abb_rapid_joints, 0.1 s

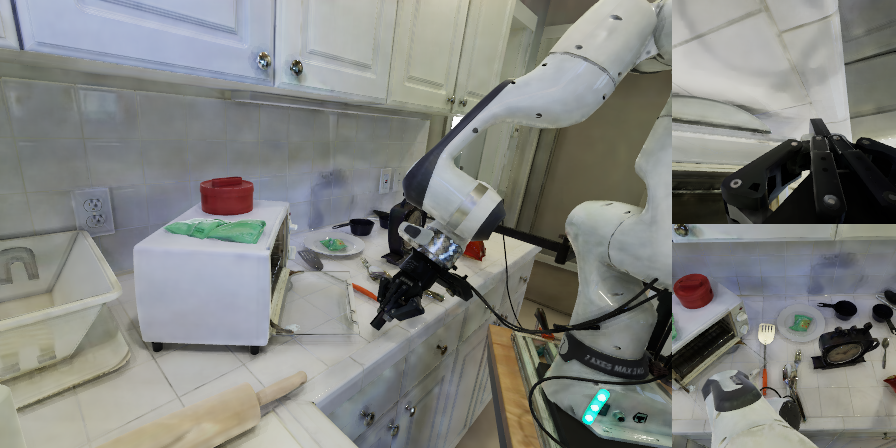R joints 23 -10 -14 -162 106 160 -134, 405 89 41, 46 45 -77, -68 73 2, 0. Camera 327 658 424, 29 -91 -30, -94 -33 7
MoveAbsJ [23.4,-10.4,-14.3,-161.9,106.0,160.1,-134.5], vmax, fine, tool0;
g_MoveTo 0.3;

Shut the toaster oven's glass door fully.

MoveAbsJ [24.1,-4.3,-13.9,-157.8,112.7,159.8,-140.6], vmax, fine, tool0;
g_MoveTo 0.0;
